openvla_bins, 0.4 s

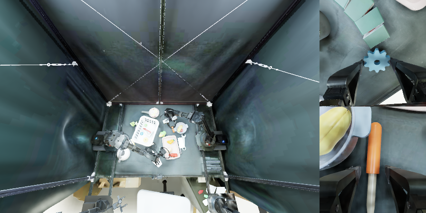R 132 208 1298, 28 77 58, -94 35 -2, 35. L -51 498 1133, -1 42 91, 63 71 -32, 51. Camera 1269, 2 -44 -90

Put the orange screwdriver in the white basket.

128 128 128 128 128 128 143 124 105 101 128 123 115 43
